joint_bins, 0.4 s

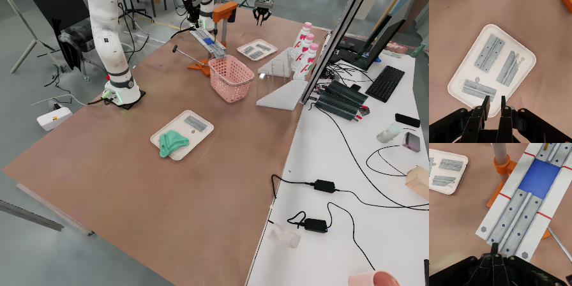R joints 51 15 33 -113 -34 129 107, 145 92 230, 32 10 -94, -4 -99 -12, 0. L joints -11 -1 -1 -133 2 130 64, 489 431 204, -2 1 -100, -97 -22 2, 22. Camera 845 -1154 858, -22 54 -81, 90 44 5

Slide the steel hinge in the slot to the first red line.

137 123 127 113 83 146 123 0 126 142 126 109 129 163 172 64
